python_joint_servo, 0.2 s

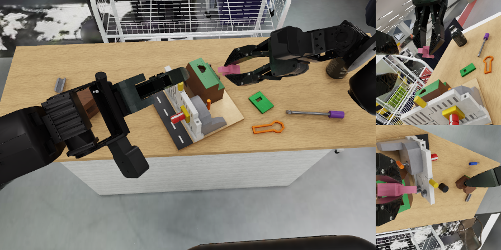R joints -56 -49 50 -109 -16 29 57, 539 -65 301, 29 69 -66, 89 5 45, 20. L joints -43 61 -42 -127 -47 -19 -38, 494 53 349, 62 -66 -42, 24 67 -70, 28. Camera 136 55 827, 45 -2 -89, -5 -100 0
right.servo_j([-0.972, -0.859, 0.865, -1.900, -0.275, 0.508, 0.988])
right.gripper.move(0.020)
left.servo_j([-0.748, 1.068, -0.730, -2.219, -0.827, -0.323, -0.664])
left.gripper.move(0.028)

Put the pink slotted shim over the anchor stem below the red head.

right.servo_j([-0.885, -0.782, 0.765, -1.993, -0.382, 0.690, 0.760])
right.gripper.move(0.000)
left.servo_j([-0.890, 0.972, -0.759, -2.125, -0.948, -0.513, -0.679])
